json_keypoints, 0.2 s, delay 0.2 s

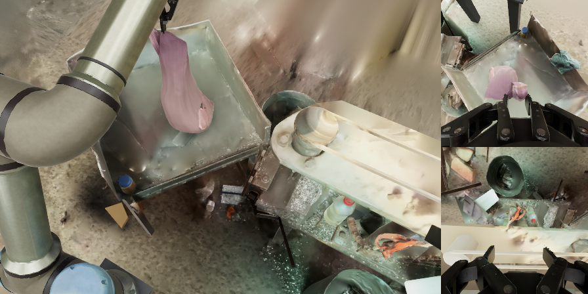R 378 -319 428, 49 1 -87, -2 100 0, 88. L 616 461 358, -14 -6 -99, -30 95 -2, 34. Camera 82 -28 991, 42 23 -88, 48 -88 0
{"right": {"points": [319.3, -320.1, 533.2, 378.6, -372.7, 428.3, 376.6, -265.1, 428.4]}, "left": {"points": [633.2, 468.3, 476.6, 608.2, 486.8, 357.6, 624.3, 435.1, 358.5]}}

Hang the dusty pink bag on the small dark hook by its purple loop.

{"left": {"points": [632.8, 467.2, 477.7, 613.7, 469.6, 358.8, 619.5, 450.5, 359.2]}}
